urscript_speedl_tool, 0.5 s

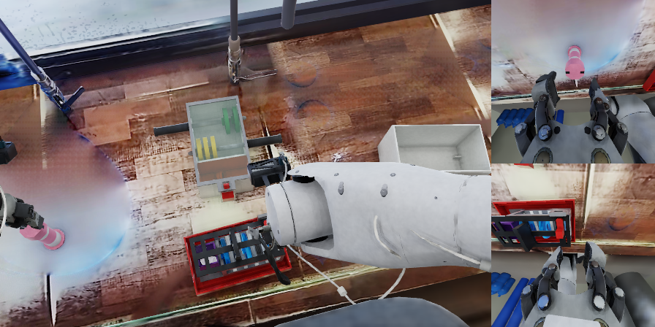R 76 757 173, -3 100 9, 97 0 26, 40. L -406 754 194, 0 100 0, 100 0 9, 57. Camera 898, 0 92 38, 100 0 0

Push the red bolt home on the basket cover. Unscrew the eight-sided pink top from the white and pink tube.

speedl(in_tool([0.000, 0.000, 0.000, 0.00, 0.00, 0.00]), a=5) # right
rq_move(170) # right
speedl(in_tool([0.000, -0.002, 0.016, 0.00, 0.00, 0.00]), a=5) # left
rq_move(133) # left
